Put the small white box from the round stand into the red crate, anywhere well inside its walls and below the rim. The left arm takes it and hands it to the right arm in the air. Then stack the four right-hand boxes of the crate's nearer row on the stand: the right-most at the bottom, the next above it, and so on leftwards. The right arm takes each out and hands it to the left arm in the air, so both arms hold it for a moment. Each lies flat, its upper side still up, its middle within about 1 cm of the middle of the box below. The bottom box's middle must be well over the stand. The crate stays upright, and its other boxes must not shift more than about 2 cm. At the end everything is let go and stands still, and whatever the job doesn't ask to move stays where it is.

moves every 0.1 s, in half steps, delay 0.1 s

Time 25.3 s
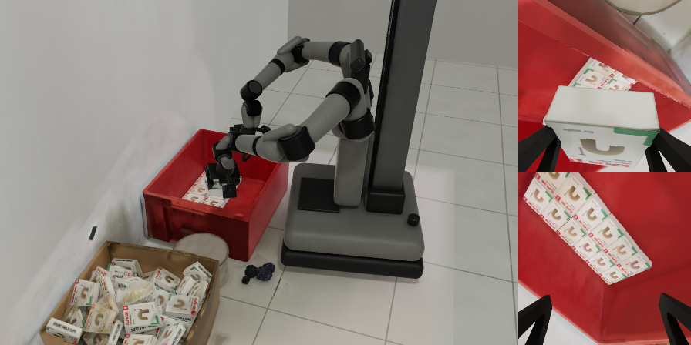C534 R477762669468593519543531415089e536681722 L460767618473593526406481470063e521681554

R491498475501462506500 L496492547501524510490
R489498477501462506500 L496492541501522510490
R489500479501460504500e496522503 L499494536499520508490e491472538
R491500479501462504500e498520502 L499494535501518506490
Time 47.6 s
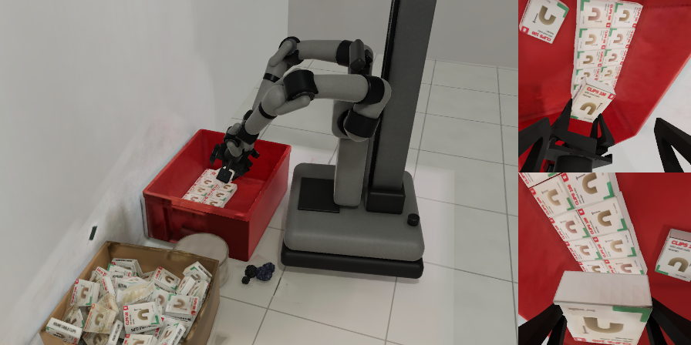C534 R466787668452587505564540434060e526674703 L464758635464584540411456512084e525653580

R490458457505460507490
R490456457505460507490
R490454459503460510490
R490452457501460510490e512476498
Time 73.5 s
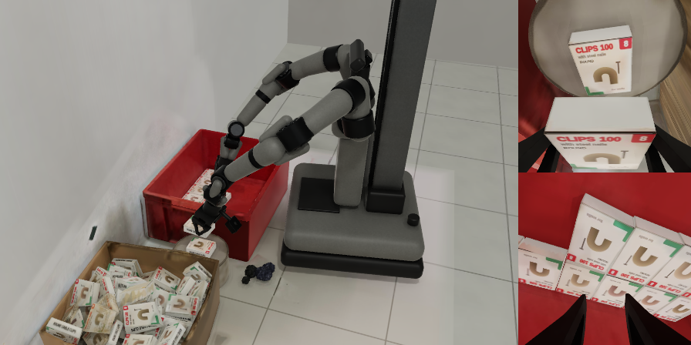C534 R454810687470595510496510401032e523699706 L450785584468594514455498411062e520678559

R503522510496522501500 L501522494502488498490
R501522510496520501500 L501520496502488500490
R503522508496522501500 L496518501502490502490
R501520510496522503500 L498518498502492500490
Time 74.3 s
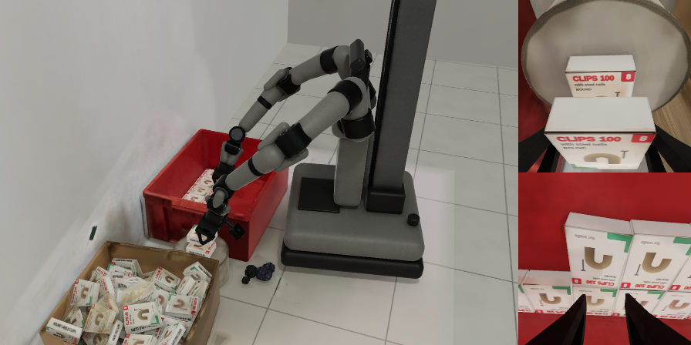C534 R454816688471595512470503405032e524706707 L451792582469594513463501407062e519682558

R503510508500508500500 L496506499
R501508506500508500500 L496506499
R501508504498510502500 L496508501
R503512504498512502500 L496510501
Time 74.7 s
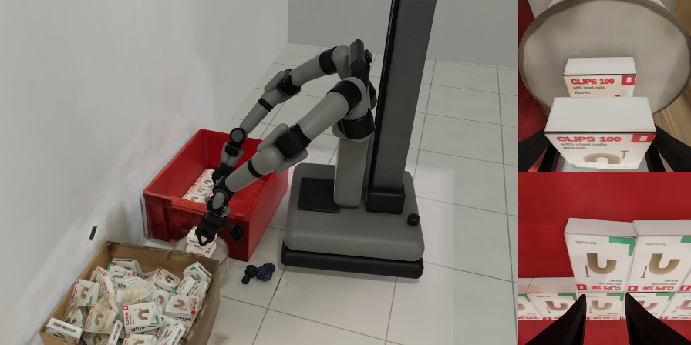C534 R454818690472595513463501407032e525707708 L451794582469594513464501407062e519683559

R503512506500510500500 L498508500
R502506502 L496502501
L494500501
L494498499
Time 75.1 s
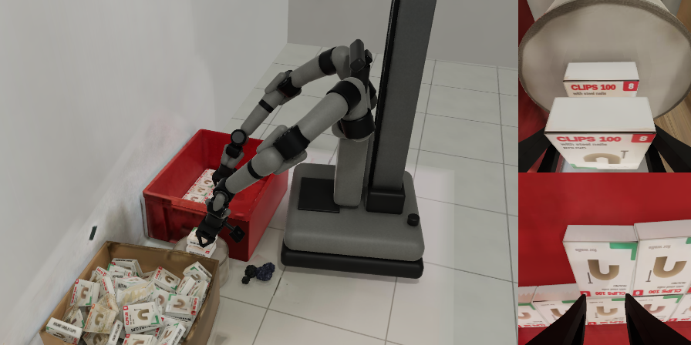C534 R455820690472595514458501409032e525709708 L451795582469594513464501407062e518684559

L496498499
L496498499
L496498499
L496498499
L496498499
L496498499
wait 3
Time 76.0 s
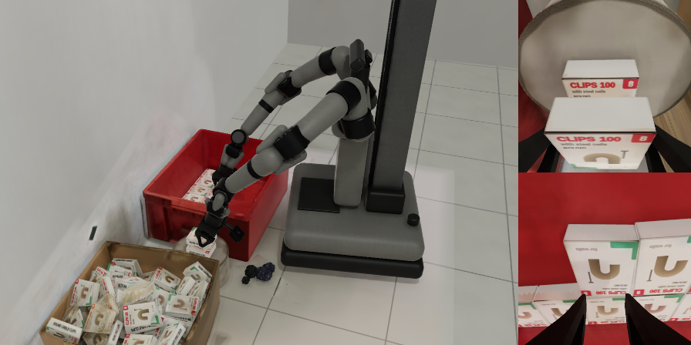C534 R455820690472595514457501410032e525709708 L451795583468594513464501407062e518685559

hold
R502516500 L496506503
R504532501500498500500 L493512507
R506540503 L495518507
R505536489 L499520506
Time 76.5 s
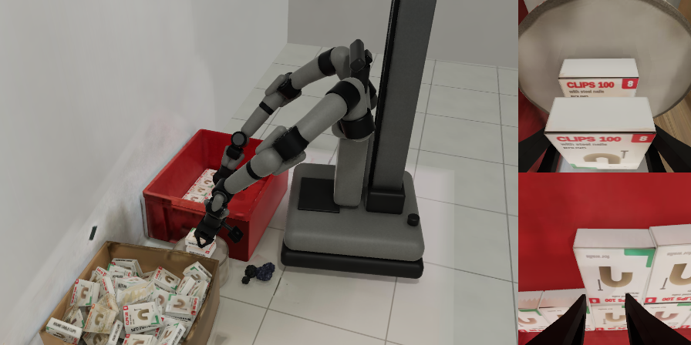C534 R456824693473595516456502410032e525711707 L450796583468594513465501406062e518686559

R500528486 L500518502
R501526490 L500516500
R509516493 L500512502
R521514491 L501510504
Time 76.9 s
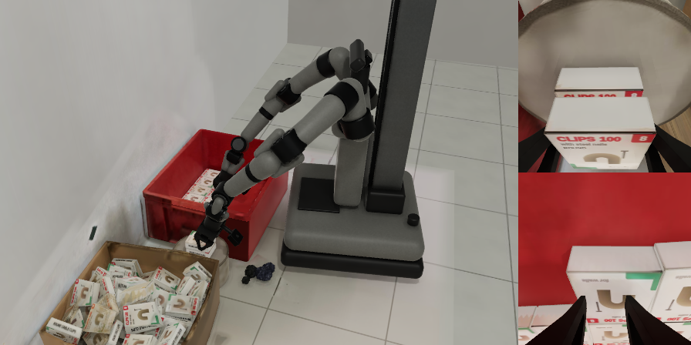C534 R455828693472595515457502410032e525715704 L450800583468594512465500406062e517688560

R536512495 L501506504
R548512495 L500504502
R554512495 L500500502500502500514
R553512501
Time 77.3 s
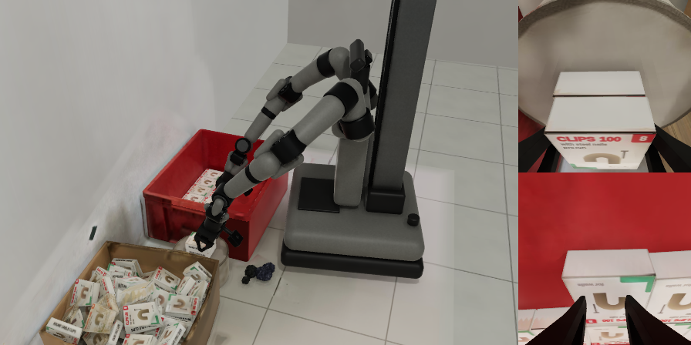C534 R457828691469594514458500409032e526714707 L450801583468594512465500406062e516689561

R553514505 L503502504502502500515
R556514508 L503502504502500500506
R552514509 L502500502500500498511
R546514508499500494500 L505498503502500498509
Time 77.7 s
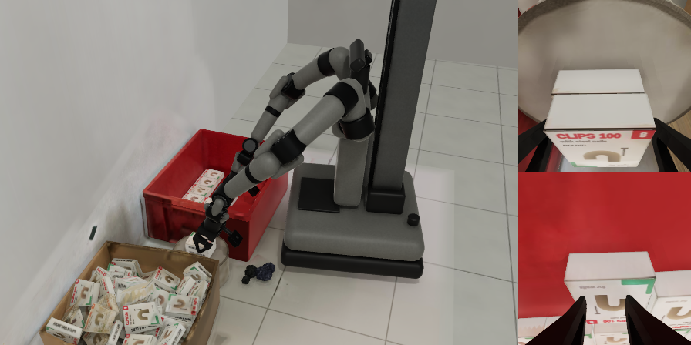C534 R465828690468594513458499409032e529712711 L449801583467594512465500406079e516689561

R535508507501500494500 L503488504502500498505
R529504506501500494500 L505480503
R521492505501500494509 L506468501
R515480504499500496509 L506458501
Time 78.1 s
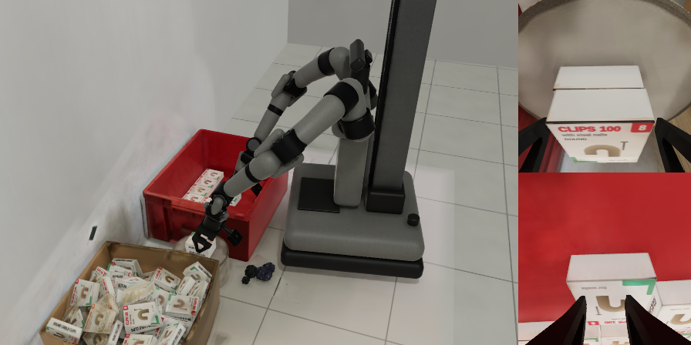C534 R469828690470594513458500409033e530711713 L449799583467594512465500406085e517688560

R505478503500500498526 L506458499
R497480505500500500522 L508464499
R494484503500500500512 L510472499
R498488500 L510478497
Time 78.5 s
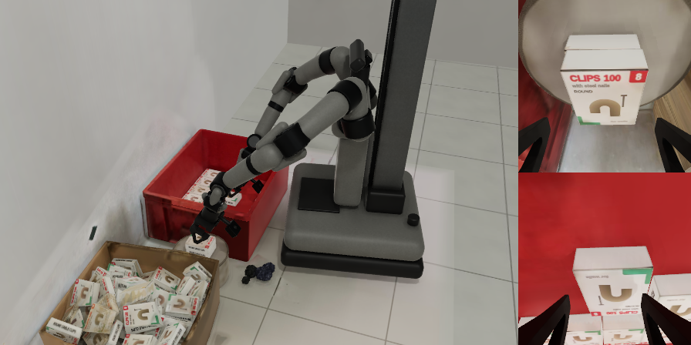C534 R469825690471595513458500409059e531708715 L448790584466593513465501406085e519682559

R500492500 L512488496
R500494500500500498522 L512492498
R498494500500500498522 L514494498
R498494500502498500512 L512492498
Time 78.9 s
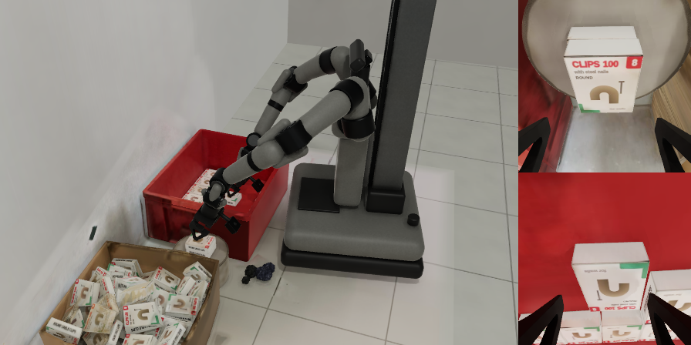C534 R469824690472595513458500409075e531707715 L448786584466593513465501406085e520680559

R498494500 L510492499
R495494497 L512494498
R495496497 L512494498
R498496498 L512498496
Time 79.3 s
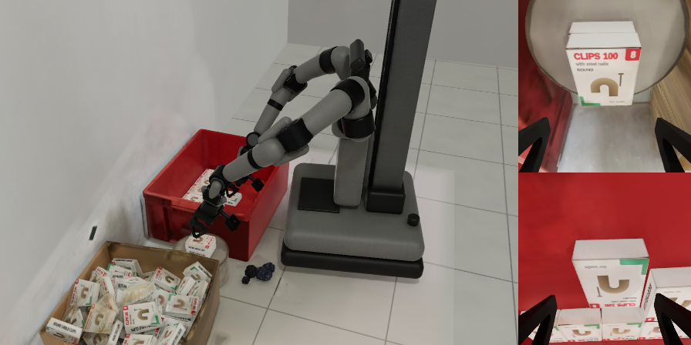C534 R469823690472595514458500409081e530707715 L447784584466593513465501406085e520678558

L512502496
L514504498
L514504498
L512504498
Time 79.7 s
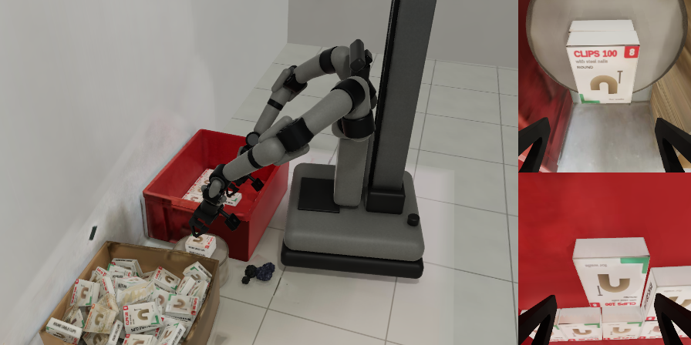C534 R469823690471595514458501409081e530707715 L447783584466593513465500406085e521678558

L512506498
L512506498
L512506498
L512506498
L512506498
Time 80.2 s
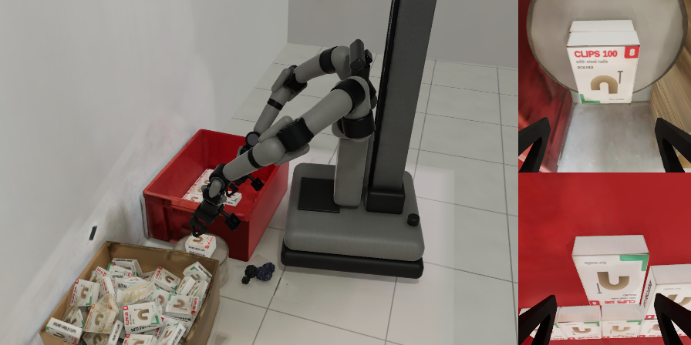C534 R468822690471595514458501409081e530707715 L448783584467593513465501406085e521678558

L508504499
L504502499
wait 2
R499514494500496500500
R498528486500490500500
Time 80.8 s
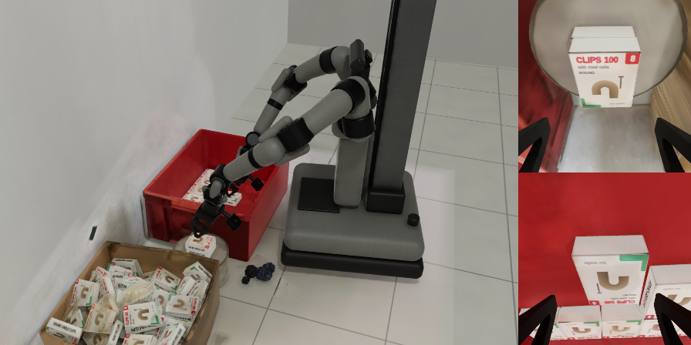C534 R468822690471595514458501409081e530707715 L449784584468594513465501406085e521678558

R500540488498492500500 L502490500498502500500
R504546485 L502480500498506500500
R503538494 L499456504496512503500
R501530494 L497440506495518505500
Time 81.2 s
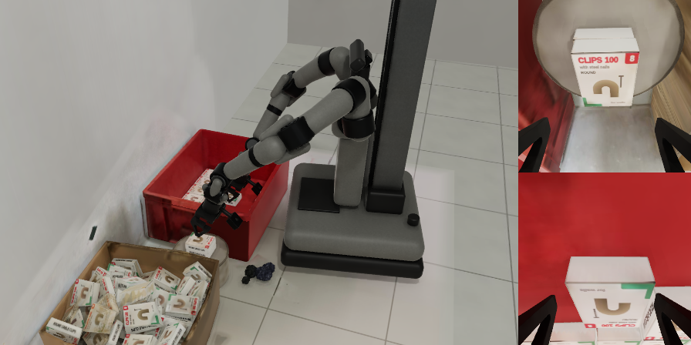C534 R469828690472595513461501408081e529711712 L449782584468594513464500407085e521677558

R499520492 L498436518495524505500
R499512494 L501442522493526505500
R499506494500498500485 L508456529493528505500
R497504496500498500485 L509464533495528505500
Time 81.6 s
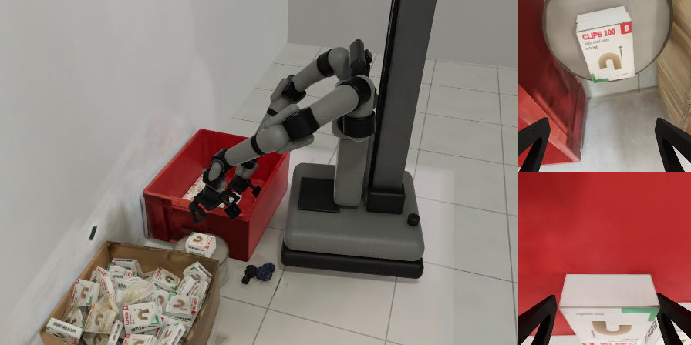C534 R469833689472595513462501408081e529714711 L450771586468594512451494413085e524670559

R497502496500498500477 L509474535495528505500
R498500498500500500485 L507478537493530505500
R498498500500500502486 L510484541493530505500
R498496498498500502487 L509486549495530505500e500498500
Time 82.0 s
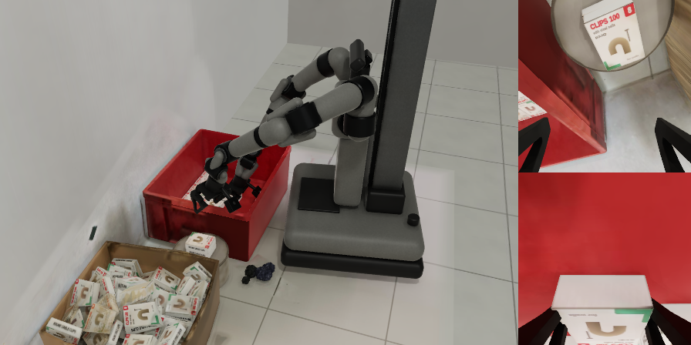C534 R469833689472595513462501407058e529715710 L452766592467593513435487425085e526666560

R500492500498500500487 L511490549495530507500e500500498
R500486500 L511490547497528506500
R497468505502496502490 L511492539497526506500
R495456509 L510492543497528506500
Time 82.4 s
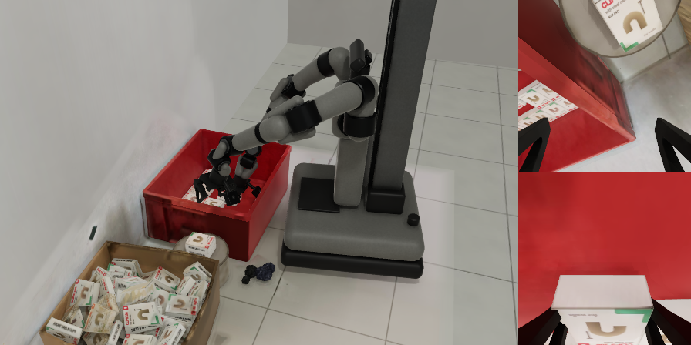C534 R469831686472595511463500407058e529714710 L454764599465593515424482438085e526665560

R495440505504492499490 L507488548497528506500
R494428503504486499490 L508492543497524506500
R492426503504484501490 L509496535499520506500
R489438495506476501490 L509494537499524506500
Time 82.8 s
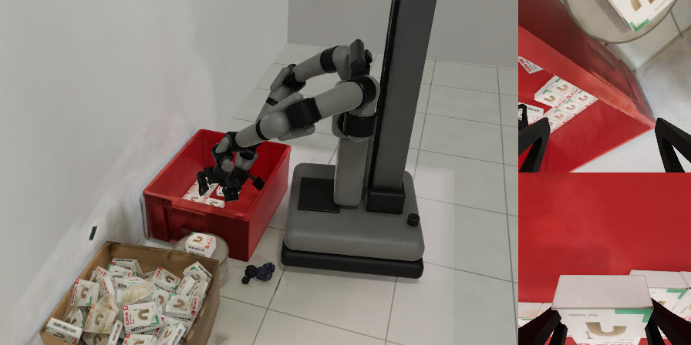C534 R469819685471595510471502404058e529704714 L456763606464592518415476452085e526663562

R492448487510468499490 L508492541497528508500
R491456475510462499490 L511490547499528508500
R488462471510462501490 L513492547499528506500
R487466463508460503490 L511494539499526506500
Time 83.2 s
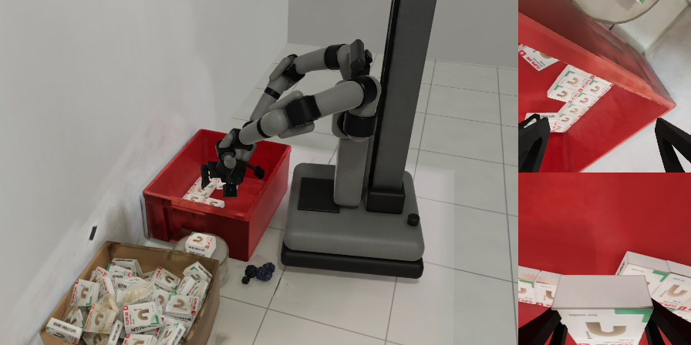C534 R468809685471595512492510401058e528695714 L458762613462590522410470467085e525662563

R491468461506460501490 L509494537499524506500
R491468463506460501490 L511494535499520504500
R489466465508460503490 L511494535501520504500e498482527
R491466465509460505490 L511494533501520504500e498478531
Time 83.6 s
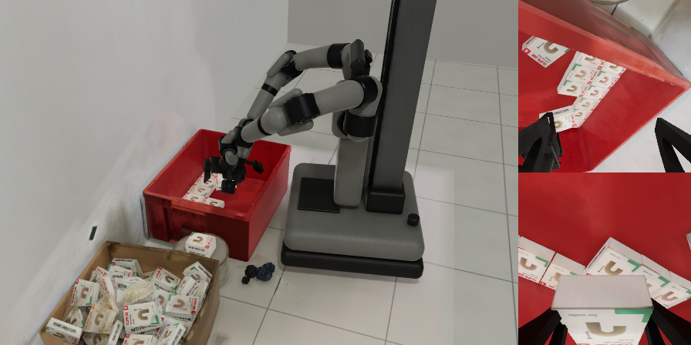C534 R467803678468594509520516403058e526689710 L460761619462589526408466480085e525661565

R491466463507460505490 L506492529501516504500
R491464465507460505490 L499490524501514506500
R491464465509460505490 L501492524501516506500
R491462465509462505490 L501492524501514504500e499486524
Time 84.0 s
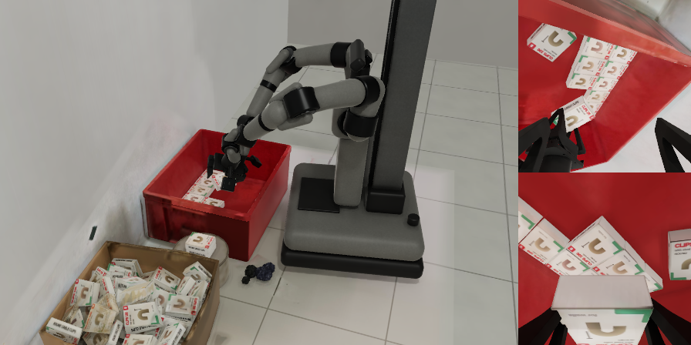C534 R465796672463593505545523414058e525684706 L461761623462588530407464489085e525659569

R493462465507462505490 L505496520500512502500e498484527
R493460467507460507490 L501494522501512504500
R493460467507460507490 L497492521501512506500
R491458465505460507490 L500496516499512504500
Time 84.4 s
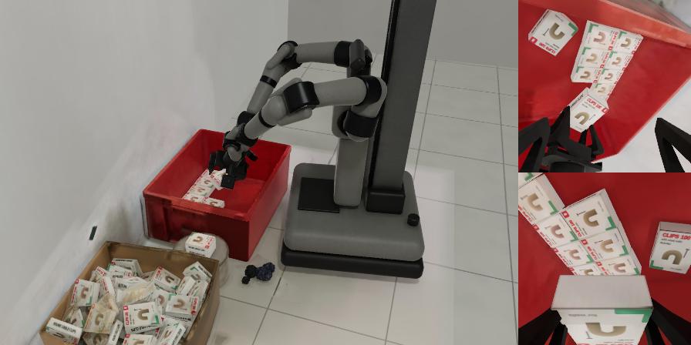C534 R464789666459591500563529428058e525678702 L463760627463587533407463495085e525657572

R491458465505460507490 L502496516501512504500
R494458469505462507490 L503494520501512504500
R493456465503460508490 L502496518501512504500e499488522
R493456465503460510490 L502496518501512504500e500486526
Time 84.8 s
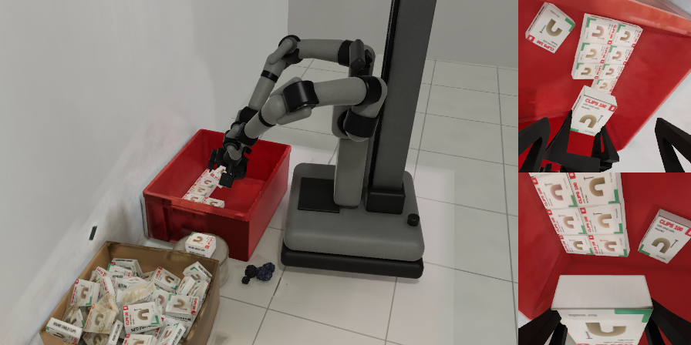C534 R463781660456589493579535449058e526672699 L463760629463586535408460500085e525657573

R494460471503466510490 L498492518501510504500
R499472478501476506490 L494490517501506504500
R498478482501480504490 L496494515501506504500
R498482484500482502490 L498494512501506504500
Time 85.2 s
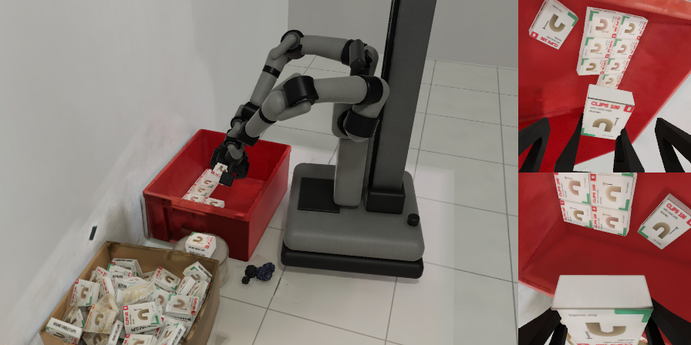C534 R461773654453587484586541470058e528666697 L465760631465586537408460506085e525655576

R498482484500484502490 L496494513501506504500
R500484486501486504490 L498494512501508504500
R501488490500488502490 L498496512503508504500
R501492492500490500490 L497496508
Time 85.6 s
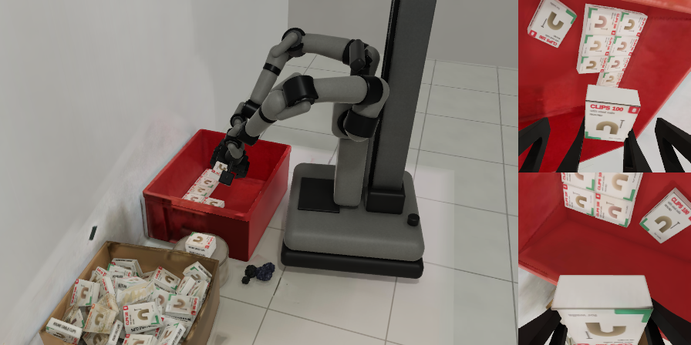C534 R461770651453586480588543479058e528664696 L465760632465586538409459508085e524655577

R499492494500490502490 L499496508e500492516
R499492492500490502490 L497496510501506504500e500492518
R499490492500490502490 L496494515501508504500
R501492492500492502490 L496492513501508504500
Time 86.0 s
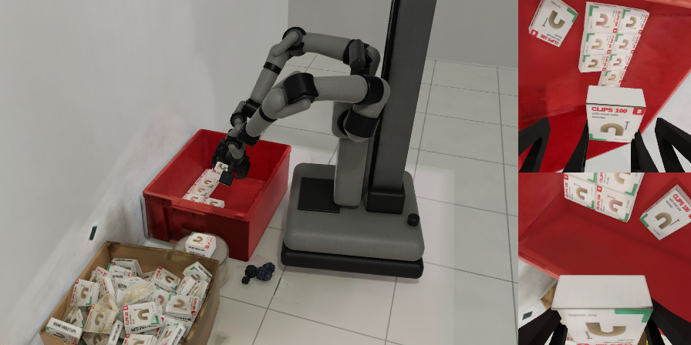C534 R461768650453585477588544483058e529663696 L466760633465586538409459510085e525654578

R501496496 L495494511501506504500
L495494509
L497496506
L497496506
L497496506
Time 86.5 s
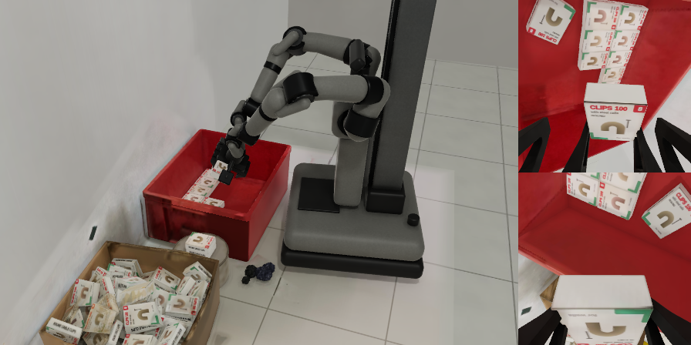C534 R461767650453585476588545486058e529662696 L466760634465585539410458511085e525654578

L497496506
L497496506
L497496505
L496496503
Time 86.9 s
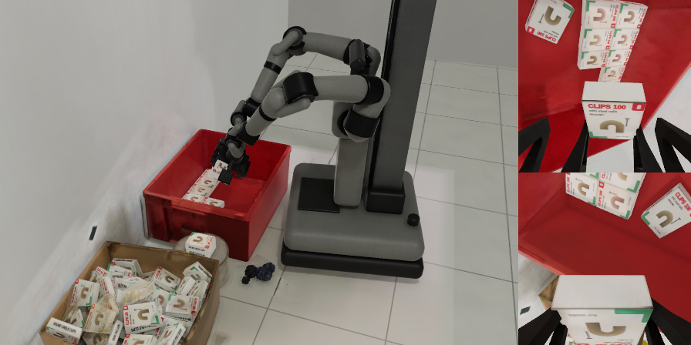C534 R461767649453585476588545486058e529662696 L466759634465585540410457512085e524654579

L496498503
hold
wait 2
L490508517500498500500
L478516533498498502500
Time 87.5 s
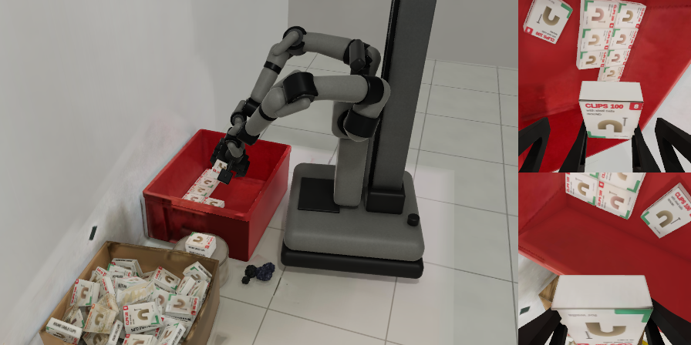C534 R461767649453585476588545487058e529662696 L465759635465585540411457513085e524654579

L478528533
L487540524
L489536512
Re500494488 L491528509
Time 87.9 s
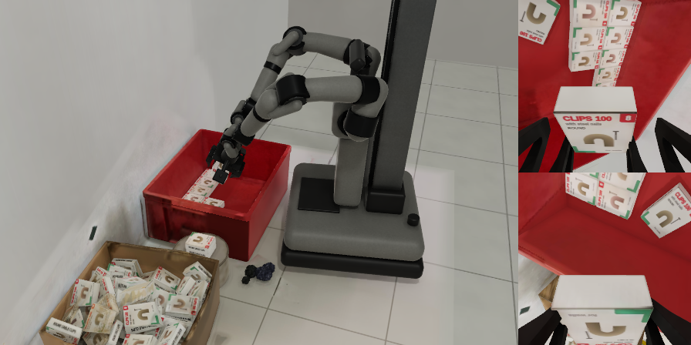C534 R461767649453585476588545487057e529662695 L460764640463584539412455513085e519658583

Re500494488 L495516509
R498498498 L498510502
R494496501 L498504500500498500481
R496496501 L498502500500498500481
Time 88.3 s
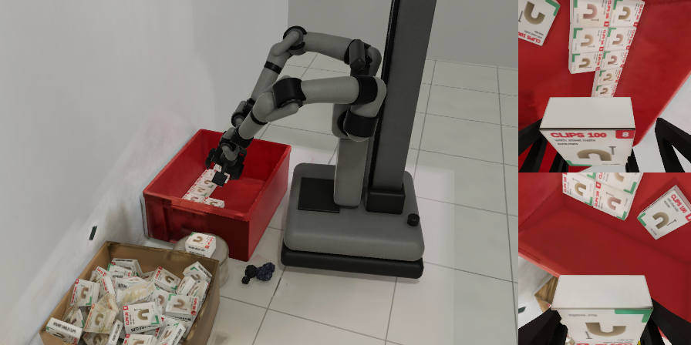C534 R462768649454585476589545488057e529661694 L460767641464584539411456513085e517660585

L500500500500498500469
L500498498500498500479e503494510
L498498498500498500490e503494510
R503502495498500498490 L498498502502498500491
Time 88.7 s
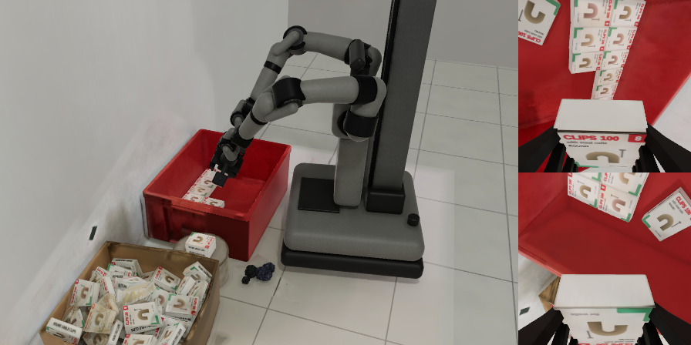C534 R461767650453585477588546488055e529661694 L460767641464584539411456513054e517660585

R501502496498500498490 L500498500502498500491
R501500496498500498490 L500498500502498500491
R501498496498500498514 L498498502
R501498496498500500512
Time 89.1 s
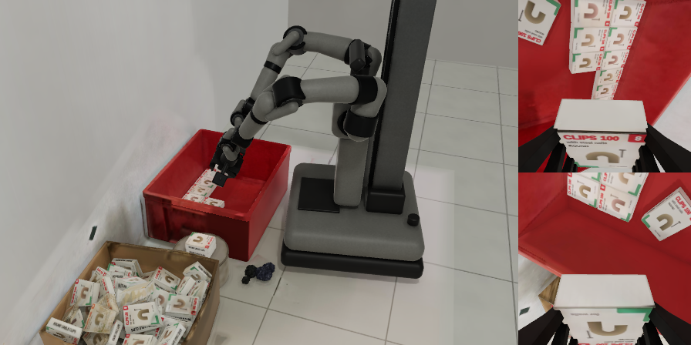C534 R461767650453585477588545488056e529661694 L460767641464584539411456513054e517660586

R500498498500500500527
R500500502500500500519 L500498500
R501498522500502500510 L498498482
R504496542 L495498464
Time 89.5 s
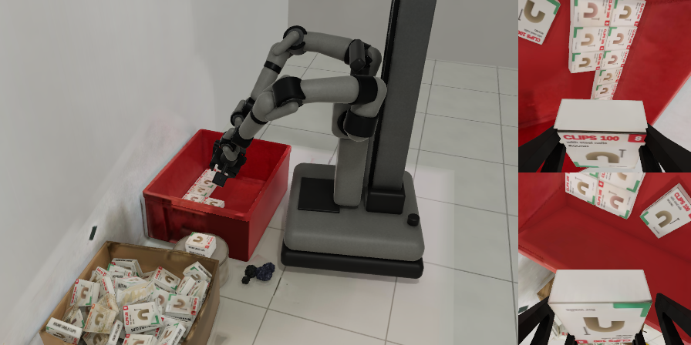C534 R461767649454585475589545488082e529661694 L460767642464584540411456513054e517660585

R501508550501512496495 L492500439499488496490
R492522560501524494495 L489502421497480492490
R492524542499522494500 L491502435497482492490
R490536530499528494492 L494504438499476490490
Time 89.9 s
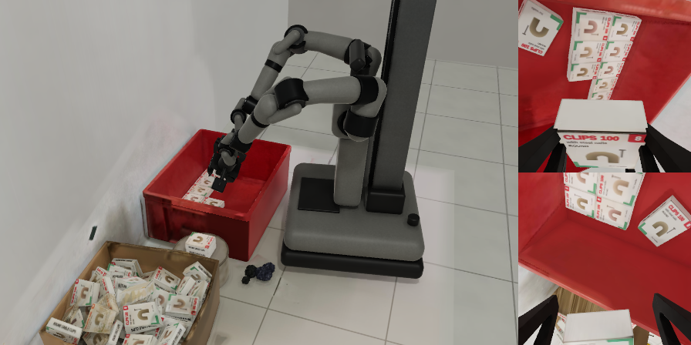C534 R462769656455586478589542481078e530662697 L458767632462584538410457506054e519660581

R481542527499536492492 L495504436500466486490
R481550523499538490489 L494506428500462484490
R482552517497538490493 L494506428500462484490e510514452
R484552512497538492489 L494506430502464486490e509518446
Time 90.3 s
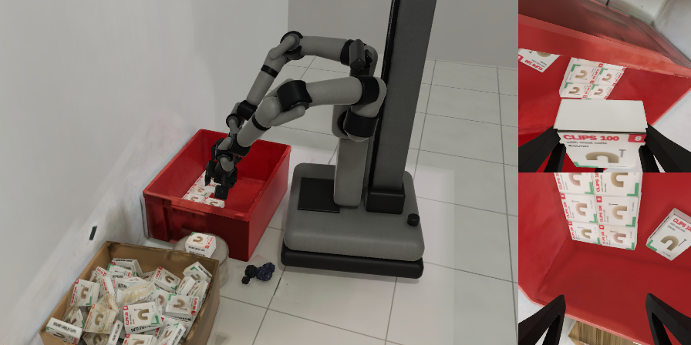C534 R457776662455589488583537458065e527668698 L455767619461588528408463486054e521660577

R484552518497538492493 L498508430504464485490
R486552518495538491490 L503512431504464483490
R486550518495538491494 L503510433506464483490
R488550518495538493492 L495504434508462485490e509516462
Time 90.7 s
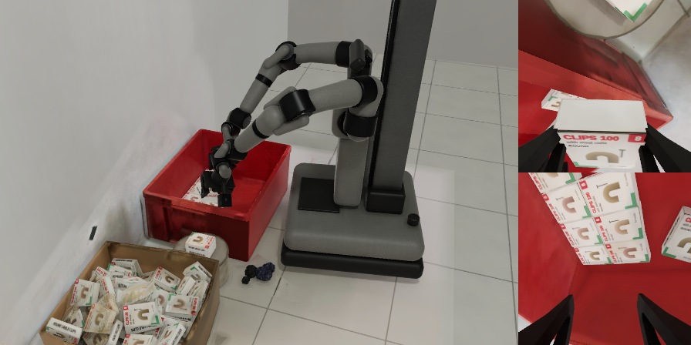C534 R453786666458591497570530435051e523678697 L453769606462590520412472463054e522662569

R492550515495536493495 L495504436508462485490e509518462
R494550515493536493493 L499510434508462487490
R494548515493538493500 L503514435508464487490
R498546516493538493494 L500514443510464486490
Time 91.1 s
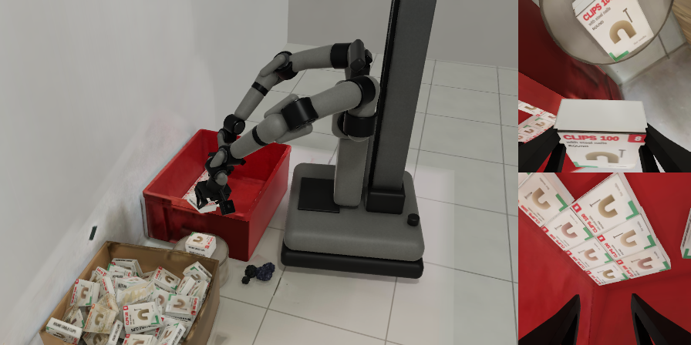C534 R450794669461592503551524417041e520687697 L451769593465592516423481440054e524665564

R500546514493538495500 L496514454511464488490
R500546512493538495500 L501520462511466490490
R500544512493538495500 L504528467511468490490
R499540510492536497500 L505532475509470493490
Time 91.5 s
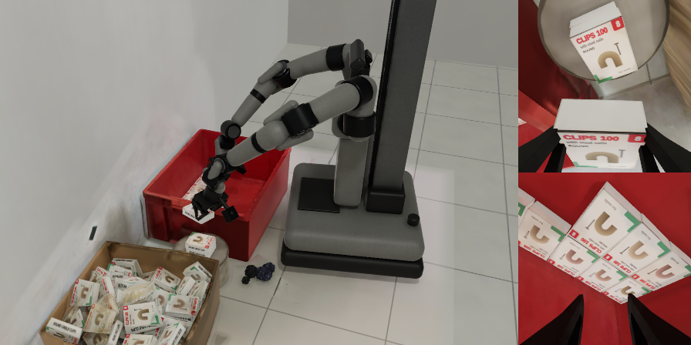C534 R449802671466594508527517405036e519695697 L450772585467593515438490422054e524669561

R501540510492534497500 L502530486507472495490e499528480
R504536512494530497500 L503528494507478495490e498526482
R504534512494528499500 L509530493507482493490
R503528508494526499495 L510528499505484493490
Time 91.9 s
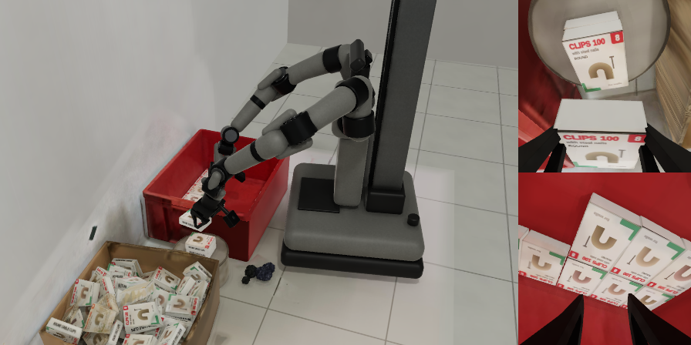C534 R449809673469595509504511401036e519701697 L449777583467593514452496412054e523673558

R506528511496524499495 L510526497503484495490
R504524514498522500500 L502518500506486499490
R506524511496522499500 L502518502506488497490
R505524509496522499500 L500516500504490499490
